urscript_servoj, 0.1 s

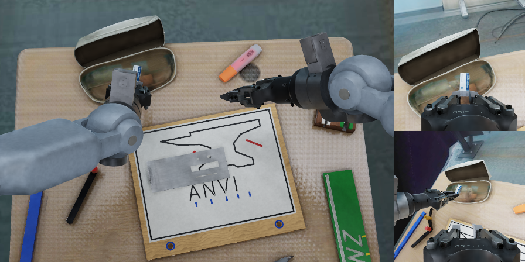R joints 17 41 -74 93 113 -28 0, 510 -29 216, 22 67 -71, 46 -71 -53, 23. L joints -14 -52 87 -87 -109 5 -39, 595 168 84, 61 -5 -79, -18 -98 -8, 16. Camera 110 50 1324, 28 -1 -96, -4 -100 0
servoj([0.3041, 0.7232, -1.2910, 1.6310, 1.9764, -0.4873, -0.0038]) # right
rq_move(199) # right
servoj([-0.2530, -0.9026, 1.5253, -1.5254, -1.9106, 0.0824, -0.6844]) # left
rq_move(215) # left

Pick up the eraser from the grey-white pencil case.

servoj([0.2908, 0.7027, -1.2757, 1.7647, 2.1109, -0.3777, 0.2493]) # right
rq_move(196) # right
servoj([-0.1990, -0.8990, 1.5468, -1.6402, -1.7379, -0.0621, -0.7861]) # left
rq_move(252) # left
